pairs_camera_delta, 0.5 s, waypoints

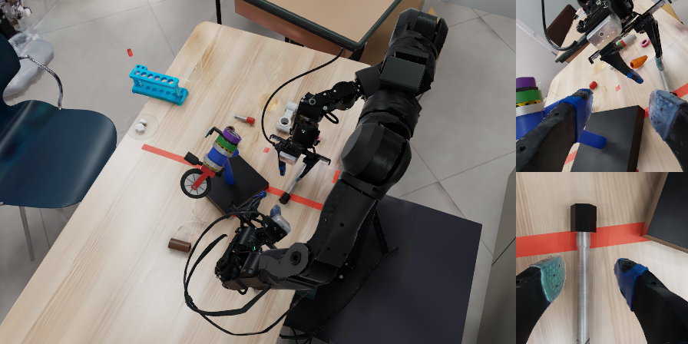R 83 13 1420, -26 86 44, -88 -40 26, 35. L 26 66 1244, 39 -71 59, 64 67 38, 40. Camera 1240, 0 -56 -83

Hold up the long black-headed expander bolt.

R: position x=+10 y=+11 z=+17 rotation rx=+0.9 ry=+0.9 rz=+0.4 grip=-1 | L: position x=+0 y=+0 z=+0 rotation rx=+0.0 ry=-0.1 rz=+0.0 grip=+1
